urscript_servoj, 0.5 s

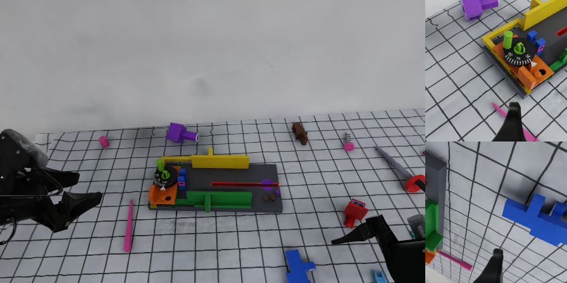R joints -1 63 -21 49 50 33, 171 -179 103, 22 57 -79, -88 -24 -41, 82. L joints 34 66 -39 -59 62 99, 276 272 206, 60 -50 -63, -63 -77 1, 61. Camera 24 39 577, 69 2 -72, -1 -100 -4
servoj([-0.0142, 1.0971, -0.3614, 0.8634, 0.8653, 0.5745]) # right
rq_move(46) # right
servoj([0.5954, 1.1580, -0.6772, -1.0355, 1.0842, 1.7279]) # left
rq_move(99) # left

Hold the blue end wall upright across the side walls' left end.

servoj([0.0339, 1.1005, -0.3369, 0.8247, 0.8319, 0.7478]) # right
rq_move(44) # right
servoj([0.5963, 1.1580, -0.6773, -1.0355, 1.0842, 1.7278]) # left
rq_move(101) # left
